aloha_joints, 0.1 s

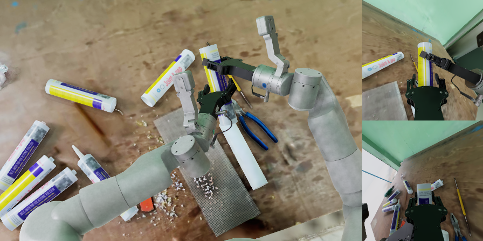R joints 30 34 -16 -95 86 52 -13, 586 -137 207, 69 61 -40, 35 -76 -55, 45. L joints -60 15 81 -96 -102 -11 50, 526 -136 171, 78 -49 -38, -22 -79 57, 66. Camera 125 61 1048, 35 -8 -93, -23 -97 0
[-1.052, 0.256, 1.422, -1.678, -1.788, -0.188, 0.872, 0.94, 0.525, 0.595, -0.275, -1.663, 1.494, 0.906, -0.230, 0.64]

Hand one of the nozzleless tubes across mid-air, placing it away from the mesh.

[-1.052, 0.256, 1.422, -1.678, -1.788, -0.188, 0.873, 1.00, 0.525, 0.595, -0.275, -1.663, 1.494, 0.906, -0.230, 0.49]
